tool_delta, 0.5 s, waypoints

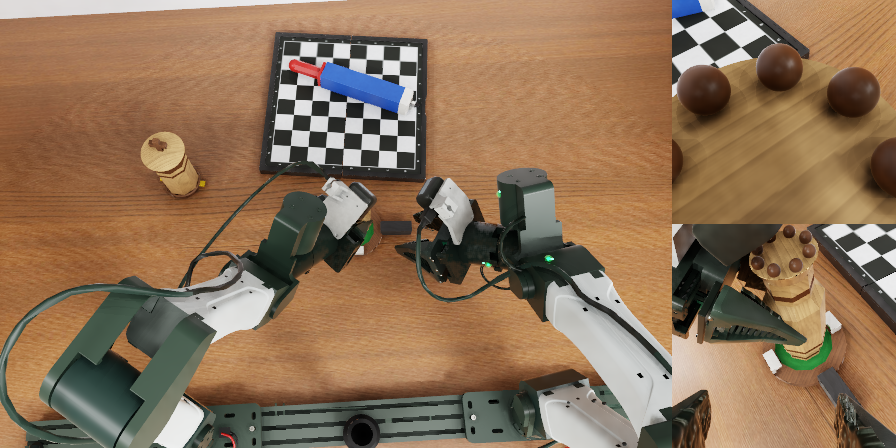R 99 767 250, -76 57 31, 49 20 85, 59. L 19 827 301, 58 57 59, 71 0 -70, 46. Camera 895, -1 94 33, 100 1 0

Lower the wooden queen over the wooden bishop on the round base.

R500500500500500500501 L485499509500500499454
